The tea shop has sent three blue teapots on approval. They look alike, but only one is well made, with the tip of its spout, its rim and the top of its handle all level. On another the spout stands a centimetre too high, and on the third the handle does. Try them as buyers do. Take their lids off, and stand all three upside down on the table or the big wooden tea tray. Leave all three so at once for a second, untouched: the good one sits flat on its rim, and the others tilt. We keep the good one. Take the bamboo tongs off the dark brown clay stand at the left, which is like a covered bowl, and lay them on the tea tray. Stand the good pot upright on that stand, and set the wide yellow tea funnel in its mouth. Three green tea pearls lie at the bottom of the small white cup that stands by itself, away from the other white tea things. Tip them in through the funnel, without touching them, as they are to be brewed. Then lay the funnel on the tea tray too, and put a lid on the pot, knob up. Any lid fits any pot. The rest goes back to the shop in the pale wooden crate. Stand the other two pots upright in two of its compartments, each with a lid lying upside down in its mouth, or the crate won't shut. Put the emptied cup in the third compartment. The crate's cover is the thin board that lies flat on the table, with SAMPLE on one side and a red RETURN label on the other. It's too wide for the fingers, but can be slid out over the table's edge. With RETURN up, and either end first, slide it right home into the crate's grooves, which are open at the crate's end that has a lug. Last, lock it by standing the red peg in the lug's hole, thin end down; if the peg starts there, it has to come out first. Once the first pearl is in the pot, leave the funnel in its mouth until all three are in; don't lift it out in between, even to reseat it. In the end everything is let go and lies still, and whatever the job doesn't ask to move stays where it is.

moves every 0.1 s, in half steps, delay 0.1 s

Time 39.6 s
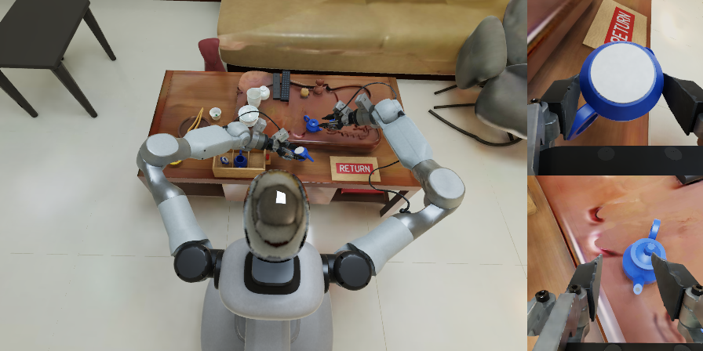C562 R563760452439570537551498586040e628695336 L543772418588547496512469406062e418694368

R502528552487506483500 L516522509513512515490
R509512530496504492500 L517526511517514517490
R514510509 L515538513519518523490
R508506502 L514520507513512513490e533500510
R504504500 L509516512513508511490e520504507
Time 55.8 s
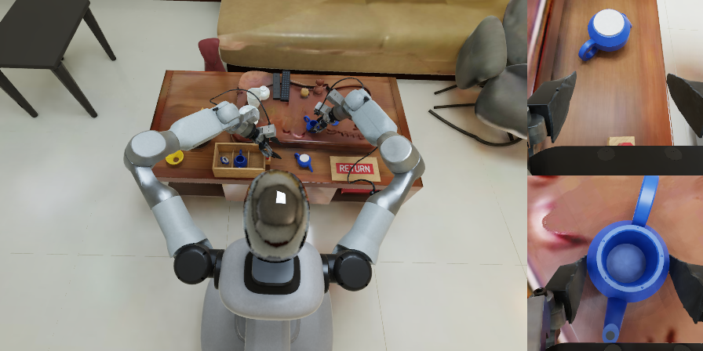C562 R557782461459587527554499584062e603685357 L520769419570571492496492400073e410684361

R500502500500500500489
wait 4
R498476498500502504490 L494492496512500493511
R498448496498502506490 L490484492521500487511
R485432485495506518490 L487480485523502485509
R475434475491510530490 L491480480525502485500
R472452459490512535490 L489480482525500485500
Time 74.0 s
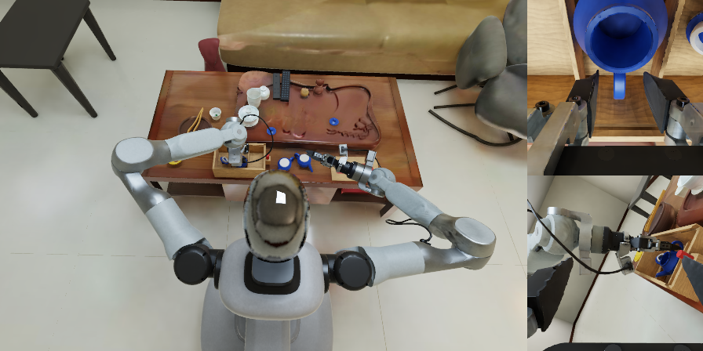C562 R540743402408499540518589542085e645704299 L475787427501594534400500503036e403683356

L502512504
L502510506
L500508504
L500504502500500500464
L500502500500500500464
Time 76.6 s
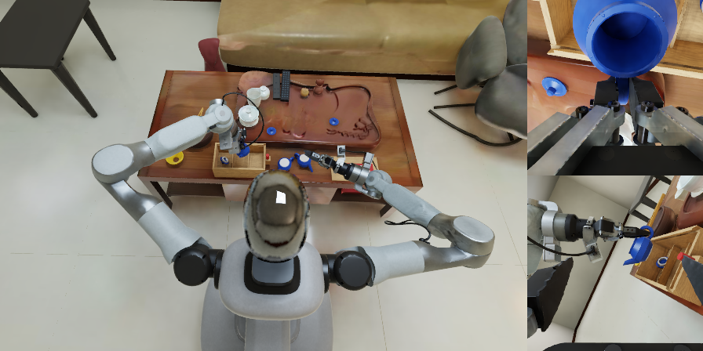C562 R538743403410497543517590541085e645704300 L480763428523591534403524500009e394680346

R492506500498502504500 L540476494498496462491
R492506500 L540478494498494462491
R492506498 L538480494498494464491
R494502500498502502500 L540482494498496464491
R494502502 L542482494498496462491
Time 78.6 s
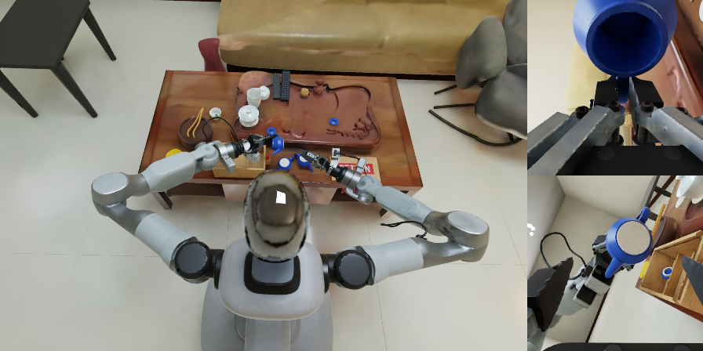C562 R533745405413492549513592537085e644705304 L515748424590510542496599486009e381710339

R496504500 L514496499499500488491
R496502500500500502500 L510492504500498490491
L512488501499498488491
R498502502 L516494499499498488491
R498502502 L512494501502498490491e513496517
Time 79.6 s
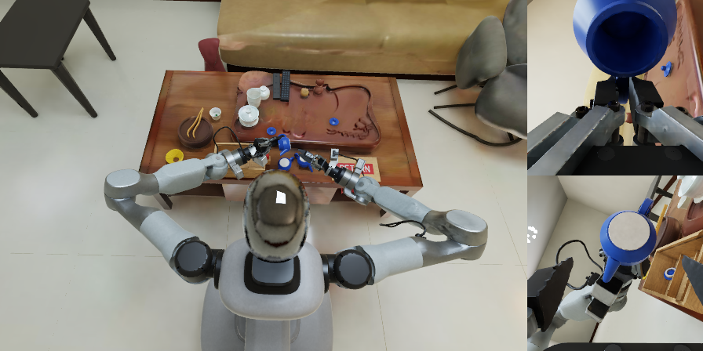C562 R532745405414491550511592537085e644705305 L521746423589492544516598485009e386715345

L502496502e504492506
L502496502e504492506
hold
L500496502
L500496502
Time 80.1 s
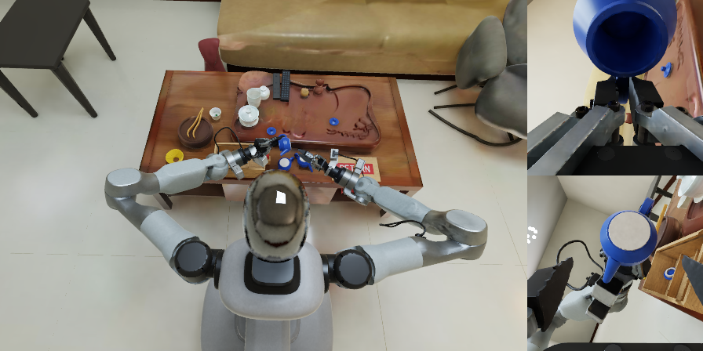C562 R532745405414491550511592536085e643705306 L522746423589492545517597485009e386714345

L500496502
L500496502
L500496502
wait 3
R481500515
R465498528
R471496517
R477498515
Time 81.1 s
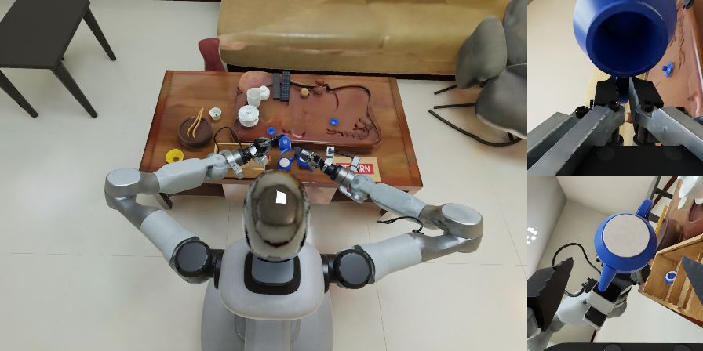C562 R528745408414491550511593536085e642704311 L522746423589492545517597485009e386714345

R477498517
R473494513
R480496511
R488498507
R492498506
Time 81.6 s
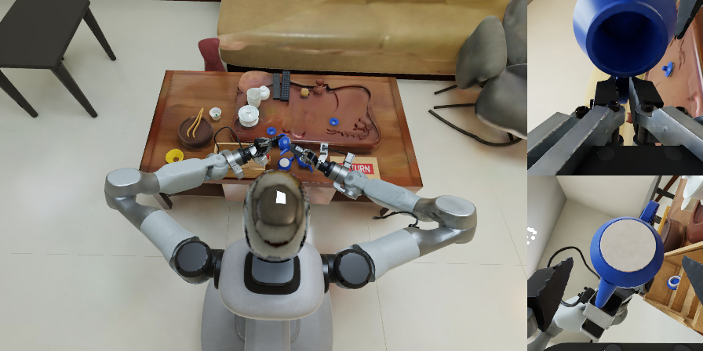C562 R523745411414491550511593536085e640704317 L522746423589492545517597485009e386714345

R492498506
R490498506
R490498504
R490498504
R492496504
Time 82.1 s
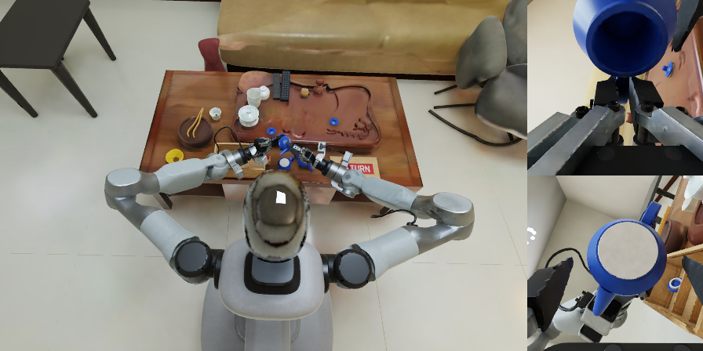C562 R521745413414491550511593536085e639704319 L522746423589492545517597485009e386714345

R492496504
R496498504502500502465
R498498502502500502465
R500500500500500500473
R500498500500500500489
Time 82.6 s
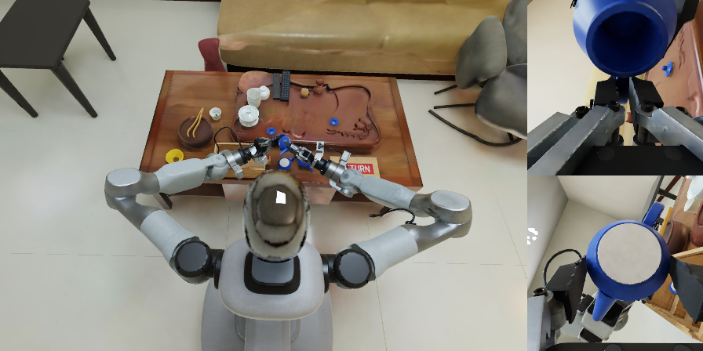C562 R519744413414490550511592537062e638704321 L522746423589492545517597485009e386714345

R500498500500500500489
R500498500500500500489
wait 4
L500500500500500500527
L500500500500500500527
L502500500500500500523
L500502500500500500509
hold
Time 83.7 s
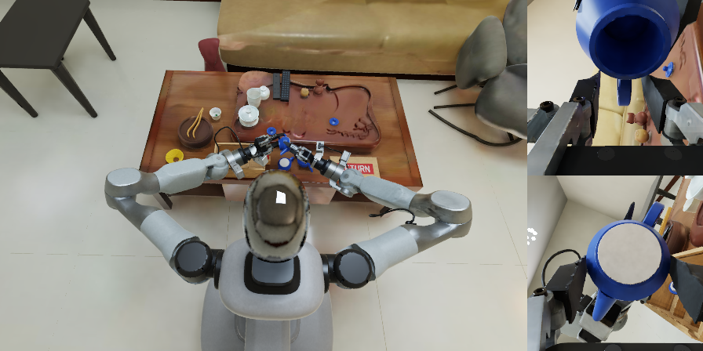C562 R519745413414491550511593536062e638704321 L522745423589491545517597485034e386714345

hold
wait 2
L473506487
L449508474
L436512469
L438510467
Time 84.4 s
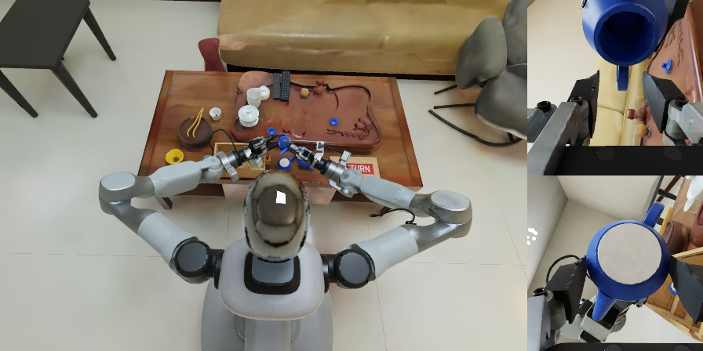C562 R519744413414490550511592537062e639703320 L515746420589491545517597486035e382713340

L438508469
R524490499503496486490 L435510481490492496512
R548482498507494470490 L432512493478486493512e471486445
R570480507512496465490 L434514503472482491509e475486447
R572490505512496465490 L436512511471480489500
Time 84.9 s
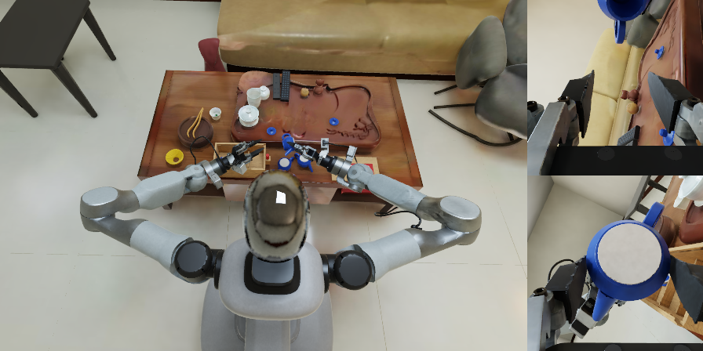C562 R525743412411501546522589540062e641701314 L498748416585493552522595477045e374711326

R576508506510498463490 L437512515471480489500
R576512506510498463490 L437512517472478491500
R572522507510496463490 L437510521472478491500
R570526509512496463490 L441510521472480491500
R566534507510496463490 L437512523472480491500
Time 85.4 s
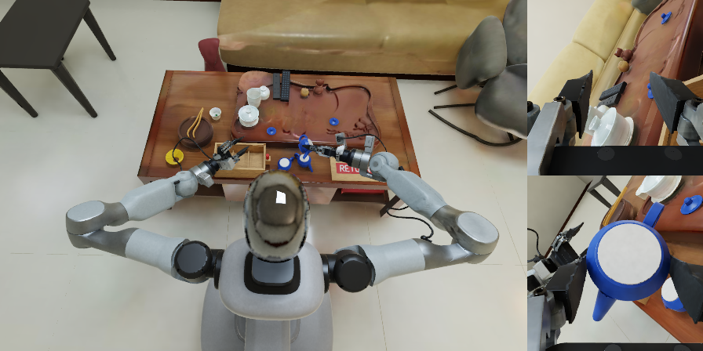C562 R542746411413527542547573550062e644700301 L481751421573502568537583458046e369710313

R564538505510498463490 L439510525471480489500
R558546505510496463490 L439508527471478489500
R552550506510496463490 L439506527472478491500
R546556504510496463490 L439506529472480491500
R540558502508496464490 L441506531474480491500
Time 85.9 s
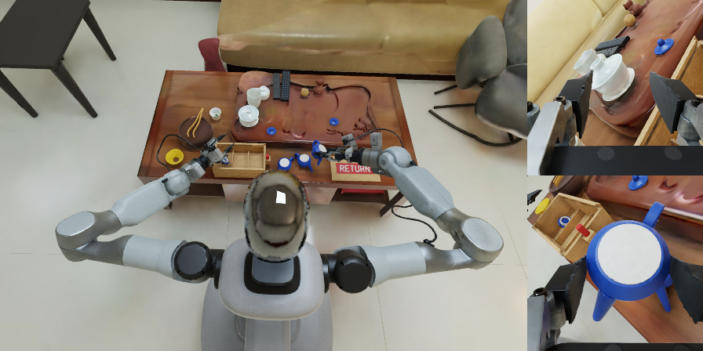C562 R557759412425551542565548559062e645700298 L464755428559516579553566446046e367709304

R532562499508494464490 L437510533474478491500
R526564499510494463490 L435510533472478491500
R520566499508494464490 L435510533472480491500
R516568499508492464490 L438508535473480489500
R510570498508492464490 L436510537471478489500
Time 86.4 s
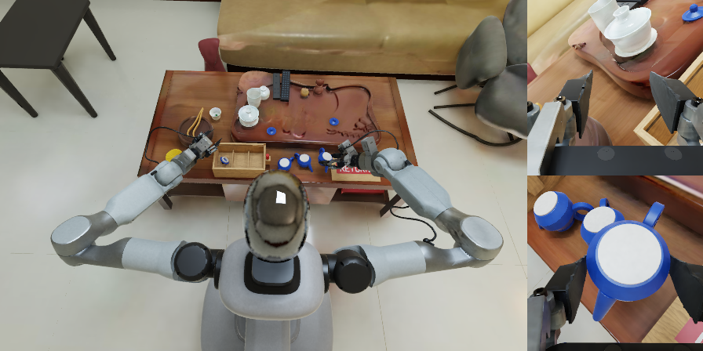C562 R566775412443570544574518565062e644699299 L449758436547533582569545443046e367708301

R508574496508494466490 L438510537472478491500
R500564494505494478490 L440508539474478491500
R496556492502496490490e491484526 L440512539472478491500
R500532498500498496514e493484518 L438514541472478491500
R502512498498500498513 L438512543472478491500
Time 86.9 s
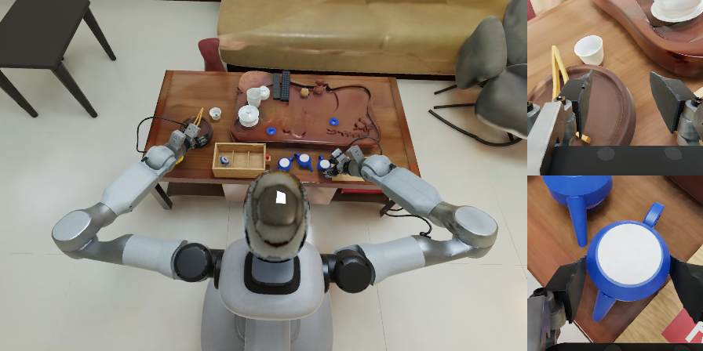C562 R567790412457577546573500569063e643696305 L434762445534551579583523449046e367707306

R502498504500500500511 L461508526484488495500
R504502502 L467504526488490497500
R504502502 L467516524482486495500
R504504502 L465510530484486495500
R504504504 L477504519492492496500
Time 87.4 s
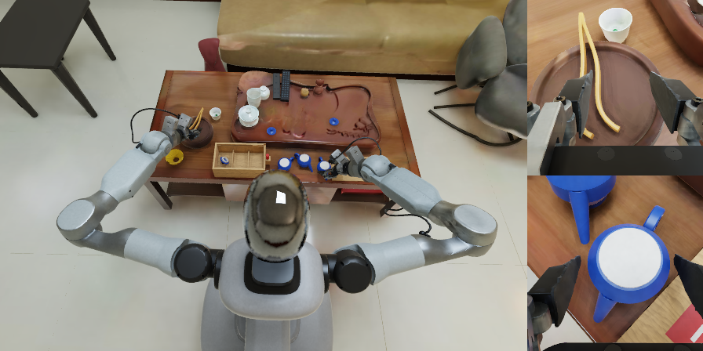C562 R567790411456578545572500569074e643695306 L425766451528563572590510457046e369705313

R504502502e496486506 L481506515492494496500
R502504502e496484506 L485510513490492496500
R502502502 L485508517492492496500
L489508513492494498500e509480520
L488510509492496498500e509478518
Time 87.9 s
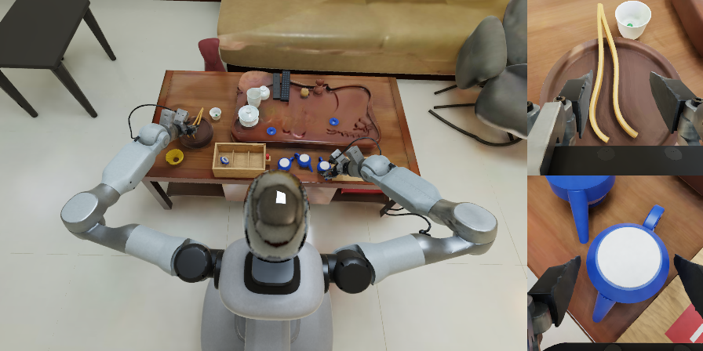C562 R567790412456578545572500569074e642693306 L421767455526567569592504462046e371704318

L488508507494496500500
L488508507494496498500
L492508506496496498500
Re496486506 L490508506496496498500
Re494484506 L492508502e507480512
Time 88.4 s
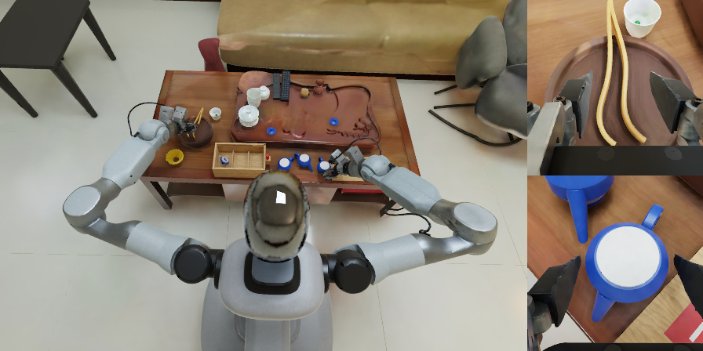C562 R567790412457578545572500569074e642693306 L419769457524570567594501465046e372701321

L496506500e504482508
L496502500
hold
hold
R508484496 L505518512
R514474489 L511530524
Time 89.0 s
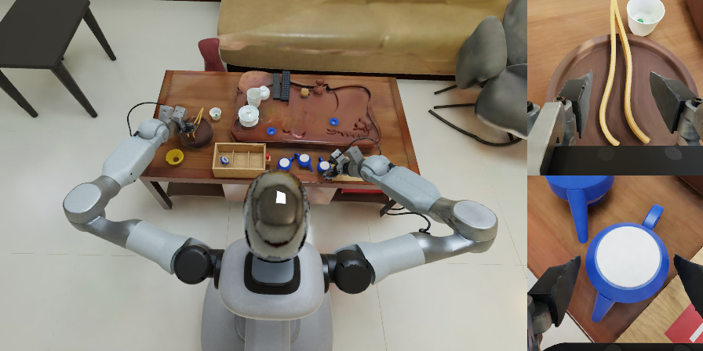C562 R568790412457578545572500569074e642692306 L419769458524570567594500466046e373699323

R513472487 L511536522
R507482488 L505526516
R506482490 L501520512e513484521
R506484490 L500516510e513482519
R506484492e501494484 L498512510
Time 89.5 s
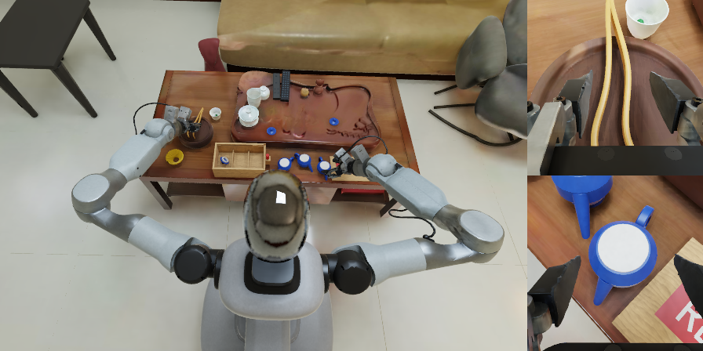C562 R570784409457578546572500569074e643693300 L422775463524570567594500465046e376698329

R506488492e499490488 L500510508
R502490492 L500510506
R502492492 L500510504
R502494492 L500510504
R504494494 L500510504e509488512
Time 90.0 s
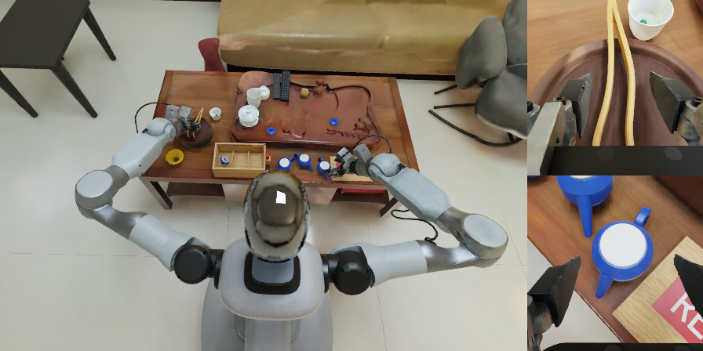C562 R572781408457578546572500569074e644692297 L422777465524570567594501466046e378697332

R504494494e498486494 L500510504e511486514
R502496496e498484496 L498504504498500502494
L498502502498500502494
R498502496 L498500500500500500488
R498502496 L498502498500500500488
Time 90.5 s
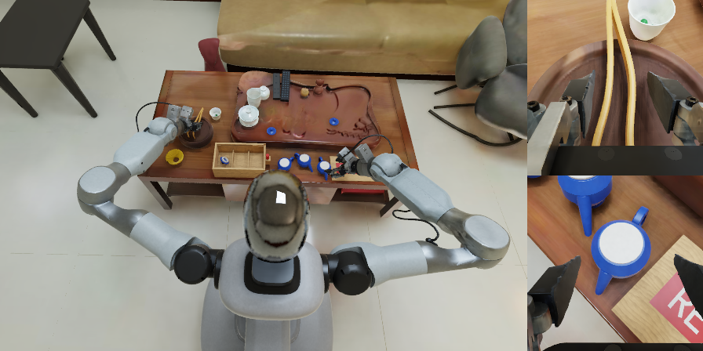C562 R572780407457578546573500569074e643691296 L422778466524571566594501465041e379695334

L498502498500500500488
L500504498500500500488
L500504498500500500488
L500504498498500500488
L498504496498500500488
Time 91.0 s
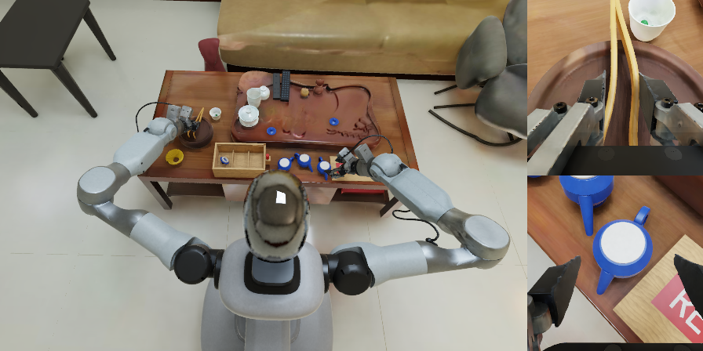C562 R572780407457578546572500569074e643691296 L422778466524571567594501465024e379695334

L498504498500500500494
L498502498500500500494
L500502498498500500494
L500504496498500500504
hold
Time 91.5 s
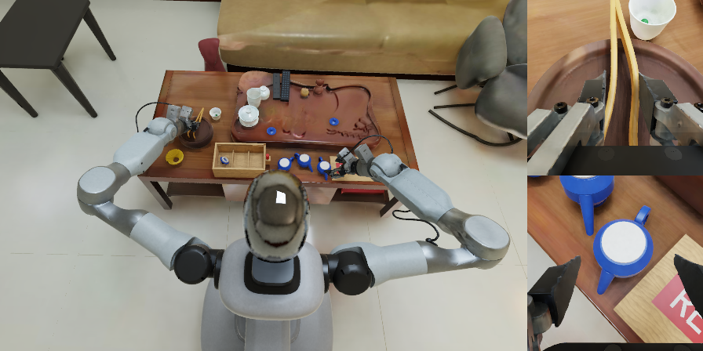C562 R572780407457578546572500569074e644692296 L422778466524571566594501465024e379695334

hold
hold
R506498490502500502511 L502476498
R511496481504500502511 L504448500
R507498486504502502508 L526434505502502500500
R500496496 L546438506502506500500
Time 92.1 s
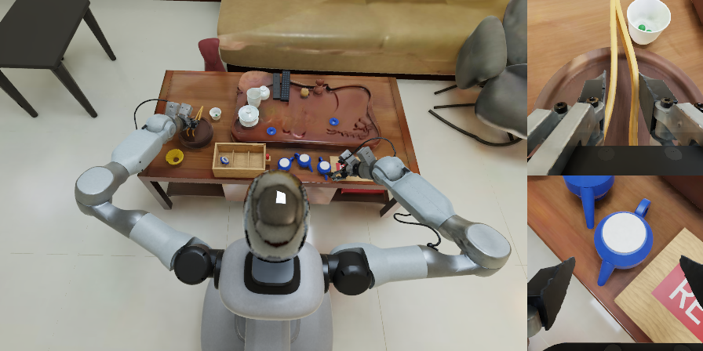C562 R574780405456577547572499569083e645695292 L423772466524571566594501466024e379693333

Re496480504 L554448503500508500500
Re494472508 L556454505500506500500e521462515
L562460505500506500500e525458521
L566466503500508502500
L564474505500506500500
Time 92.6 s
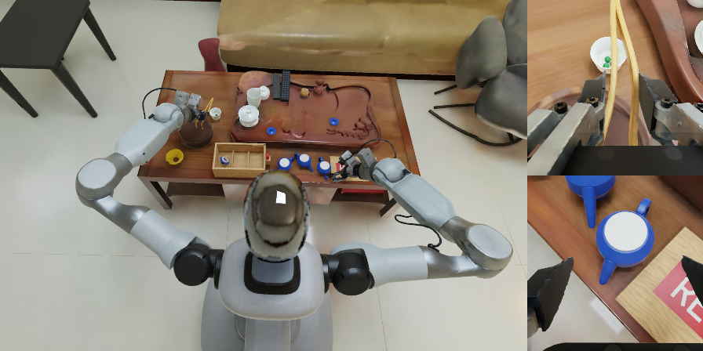C562 R574780404456576547573499569085e645694291 L437761467527571564592500460024e384685336

Re494478508 L570476505500506500500
Re494472510 L574476505500508500500e535464526
L574482505500508500500e539460528
L568486505500506502500
L568490505500506502500
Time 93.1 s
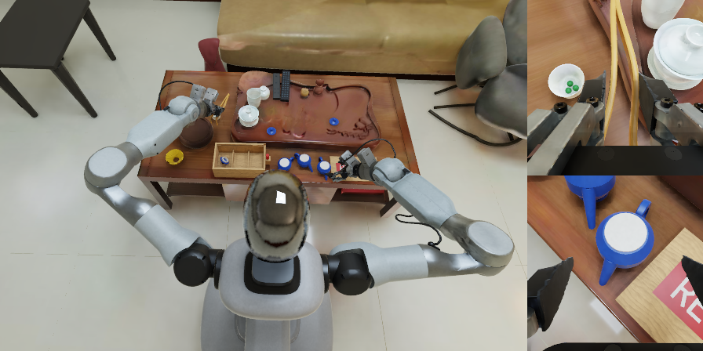C562 R574780405456576548573499569085e644690292 L455755468531572563589500455024e391678342

Re494476508 L574490505500506500500
Re492470510 L574492507500506500500e543474530
L570494507500506500500e547472528
L568494507500506502500
L566498509500506500500
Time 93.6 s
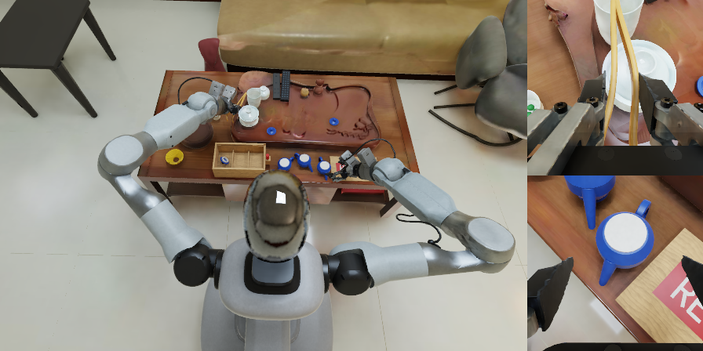C562 R574780405456576548573499569085e643686293 L475753469534572560587501450024e403673350

Re494482508 L572500509500506500500
Re492478508 L572502509500506500500e549488528
L574502509500506500500e553486528
L566506509500506500500
L566510509
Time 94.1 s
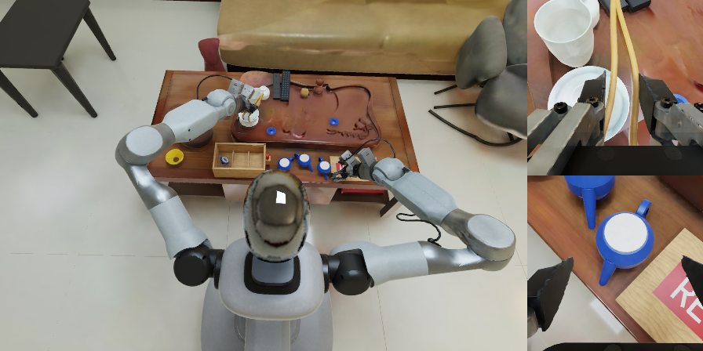C562 R573780405456576548573499569085e642684294 L492754470537572558584500445024e413671357

L570512507500506500500
Re494484506 L574510507500508500500
Re494482508 L570514509e555502525
L570518509500504500500e557504523
L566522509500506502500
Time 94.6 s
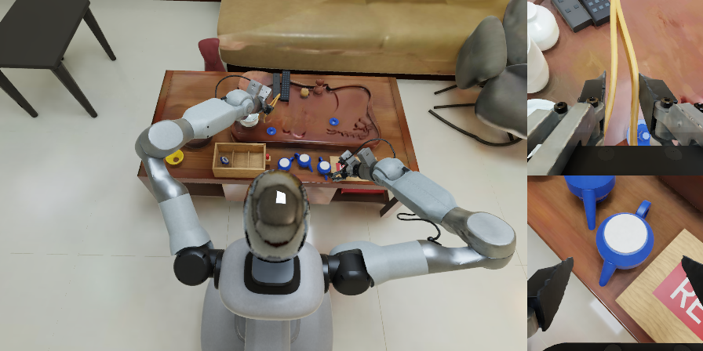C562 R573780405456576548573499569085e641682295 L510758471540573556581500441024e425673364

L562526509500506500500
L566528507500506498500
L566530507500506498500
L560536507500506500500
L557542509502506500500
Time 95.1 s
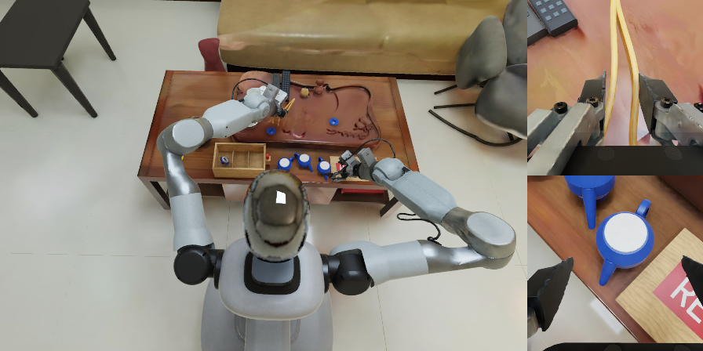C562 R573780405456576548573499569085e641681295 L528767473543573553577500436024e438679370

L550542508502506500500e531548521
Re496490506 L528524505e511536514
Re496490506 L518520505
L518524507500502498500
L522532501
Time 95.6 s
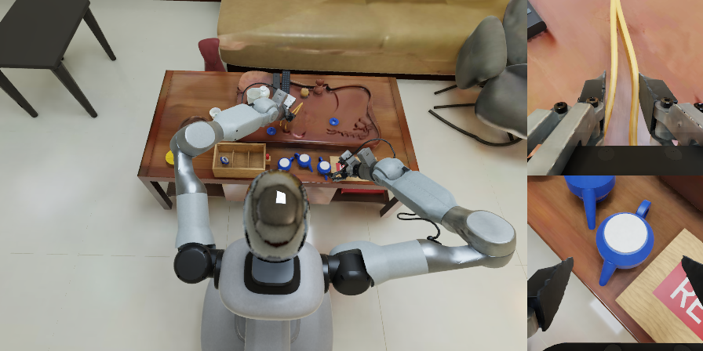C562 R573780405456576548573499569085e641680295 L536774474545573552575501434024e444686373

L514524503
L508516504
L502514504e496524506
L500514504e492526504
L502514500498500500500
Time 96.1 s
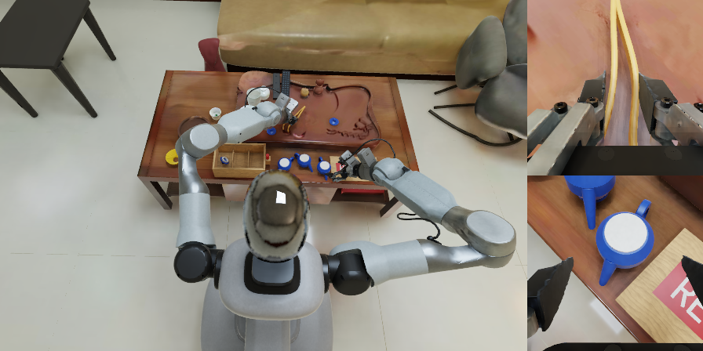C562 R573780405456576548573499569085e641680295 L538780474546573551574500433024e446691374

L502510500
L502508502
L502510502
L502510502
L502510500e492518502
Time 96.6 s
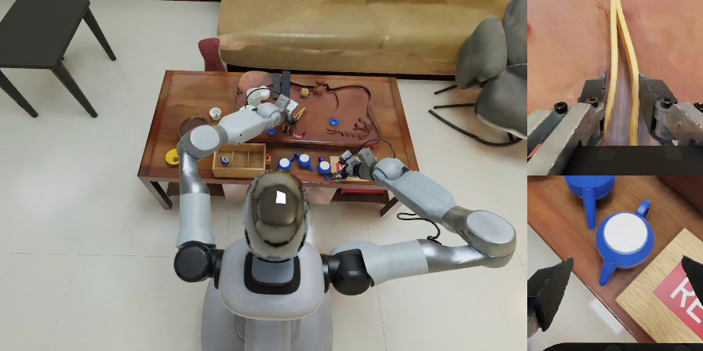C562 R574780405456576548573499569085e641680295 L539782474546573551574500433024e446693375

L502508498500502500514e492516502
L500504498500500498512
L500504498500500500509
hold
hold
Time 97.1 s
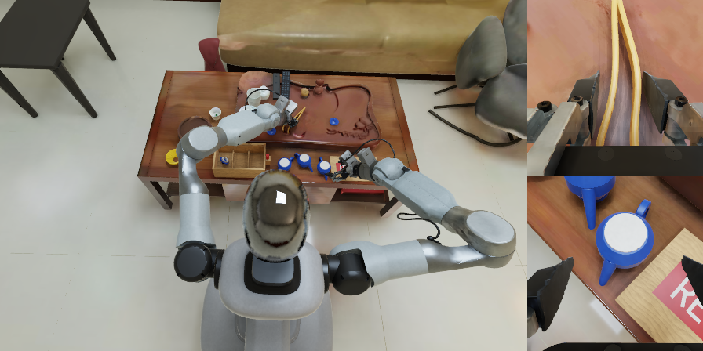C562 R574780405456576548573499569085e640680296 L538783474546573551574500433034e444695375

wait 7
R490516510 L492482490
R481530519 L483466481
R484528511 L487468485
R488524509 L493474484
R489522513 L491478482
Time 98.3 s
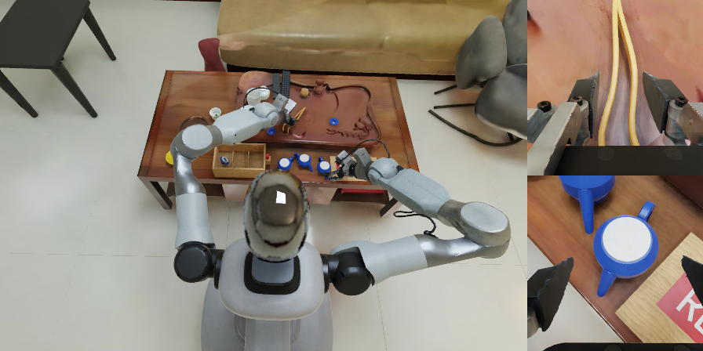C562 R571784407456576548573498569085e639680302 L536778472546573551574501433035e441691374

R486522511 L489474488
R488518509 L491480488
R492512504 L496488492
R494510504 L498492496
R494510504 L500496498
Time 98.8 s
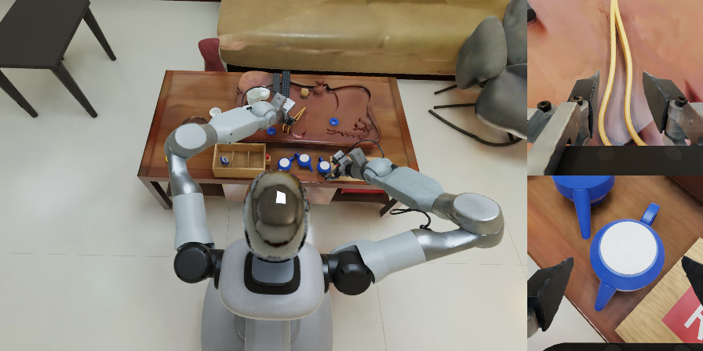C562 R569788410456576548573498569085e638679308 L534774469546573551574501433035e437688373

R494510504
R494510504
R494508504
R494508502
R496508502
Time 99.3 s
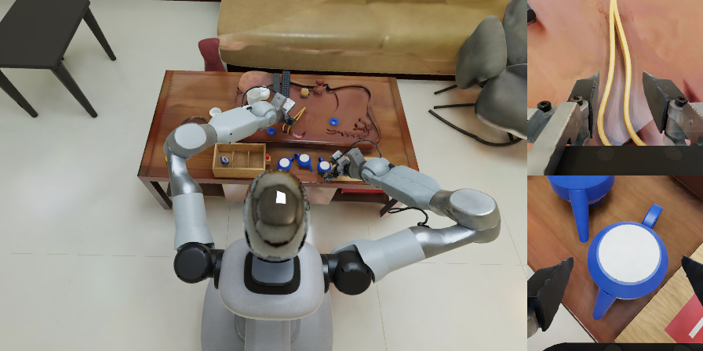C562 R568790411457576548573498569085e637679311 L534774469546573551574500433035e437688373

R498504500500500502466
R498502500500500502466
R498502500498500502473
R498502498498500500489
R500502498500500500489
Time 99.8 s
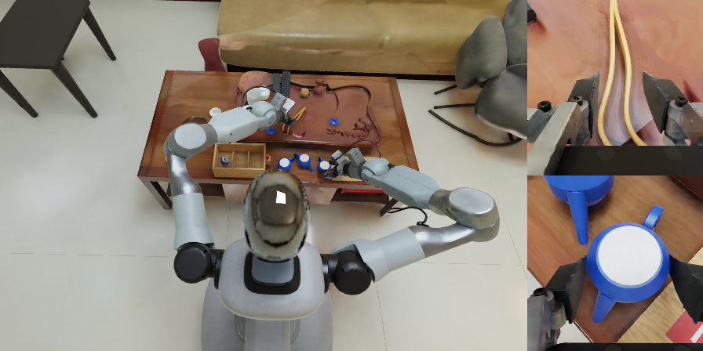C562 R567790412456576548573499568062e637679311 L534774469546573551574500433035e437688373

R500502496500500500489
R498502496
R498502496
R498502496
R498502496
R498502496
R498502496
R498502498
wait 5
R498474498498500502490 L483492483508506498540
R498446498498500504490 L468484465518512495540
R492422506501502514490 L460488452520514495540
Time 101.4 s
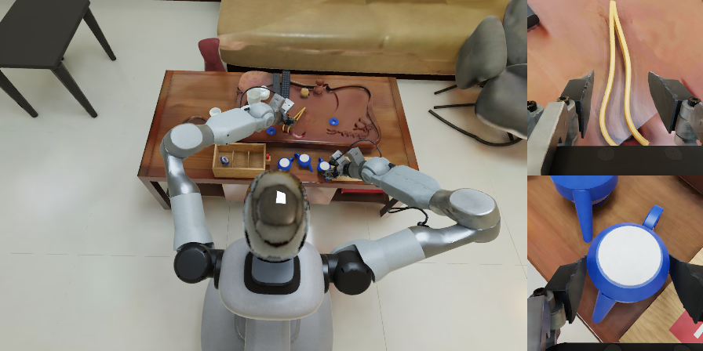C562 R567788410455577546573501569062e637679310 L532771468548570553572503431053e433687371

R486418509497502524490 L465494444518516495522
R488426509497504524490 L470492449516514495510
R489426515499504522490e515522471 L468492453516512495500
R478424511497504524490e513522477 L468488451518514495500
R477424513497504524490 L464492454516514495500
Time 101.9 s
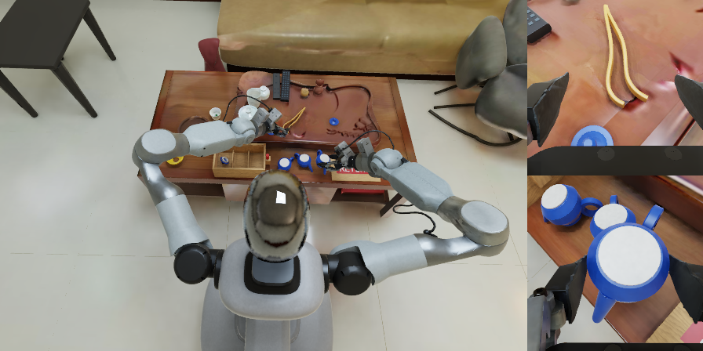C562 R562771410442569543572518567062e640681302 L523767457558557558564512424084e414685364

R471428511497504524490 L466490452516514493500e436512465
R467430512497504524490 L466488452518514493500e436514461
R466434510497502524490 L466492454516512495500
R460438510497504524490 L468492453516512495500
R454446510497504524490 L466486454518514493500
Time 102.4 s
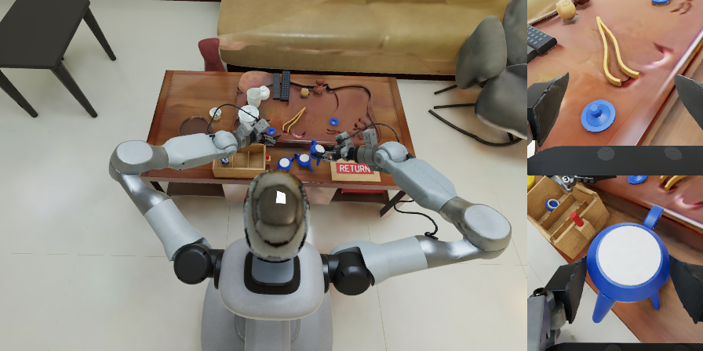C562 R552754411429556542567538564062e640682301 L513762447567544560556522420084e399687354

R450450504497502522490 L466490454518514495500
R444454503495502524490 L464490456518512495500
R438458505495502524490 L466488454518514495500
R438466505497502522490 L466490456516512495500
R436470503497502522490 L466488458516512493500
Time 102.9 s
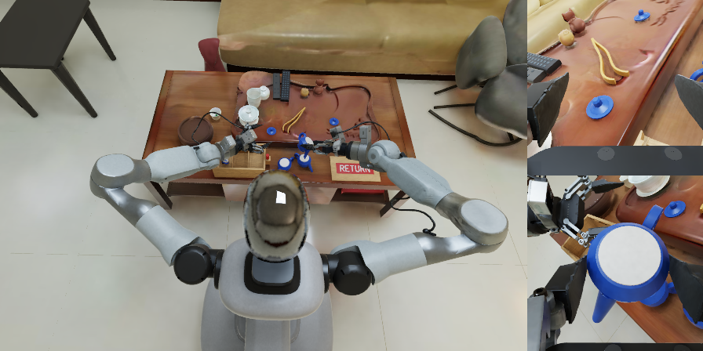C562 R538743412419541542559555560062e639681305 L504758436576530558548534419084e387690343

R432476501495502524490 L466486456518514493500
R432480501495502524490 L462488458518512495500
R430486501495502524490 L464488458518512495500e464528452
R428490501495500524490 L466486456518512495500e466532450
R428494499495500522490 L466486460516512493500
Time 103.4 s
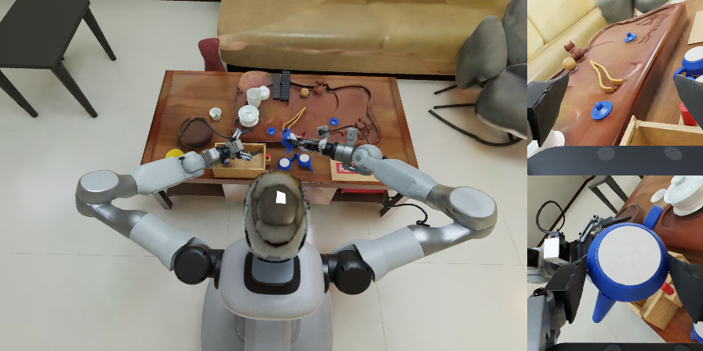C562 R521737413413524542546569556062e636681315 L495753425584516552540546421084e378695331

R430502501493502522490e483522557 L470482457518514493500
R430508501493502524490e481530561 L466486460518512495500
R436512501495502522490 L466492464516510495500
R458508500497500514490 L479496477510506498500e485526469
R470512499499500512490 L485498481508504500500e487526473
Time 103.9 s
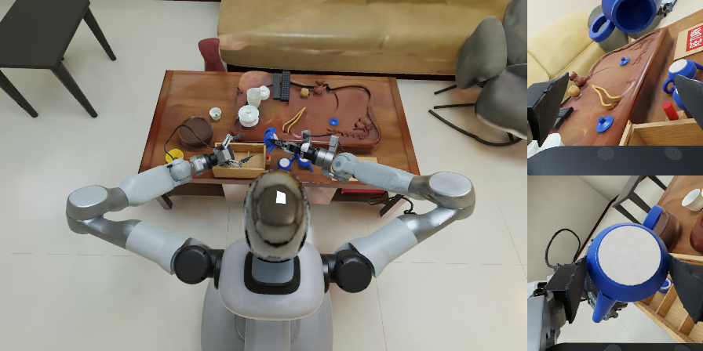C562 R505739413410509543532580551062e631686329 L488748415590504544535556425084e372700321

R474514505499502512490 L489490480508506498500
R476520505496502510490 L493490478508506496500
R482510507498502508490 L491492484508504498500
R488508507500502506490 L491496486506504500500
R490504506500500506490e498526510 L495496488e495516486
